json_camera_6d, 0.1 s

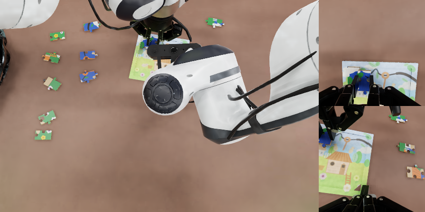R 62 -64 920, 15 -12 98, 99 -2 -15, 0. L -16 -182 952, -10 31 95, 98 20 3, 23. Camera 866, 1 -33 -94
{"right": {"position": [0.062, -0.064, 0.920], "rotation": [-0.035, -0.992, -0.118, 0.988, -0.017, -0.154], "gripper": 0.000}, "left": {"position": [-0.016, -0.182, 0.952], "rotation": [0.179, -0.930, 0.322, 0.979, 0.200, 0.033], "gripper": 0.023}}

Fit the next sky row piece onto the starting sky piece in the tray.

{"right": {"position": [0.062, -0.064, 0.919], "rotation": [-0.035, -0.992, -0.119, 0.988, -0.016, -0.152], "gripper": 0.000}, "left": {"position": [-0.015, -0.182, 0.954], "rotation": [0.173, -0.931, 0.322, 0.980, 0.194, 0.035], "gripper": 0.013}}
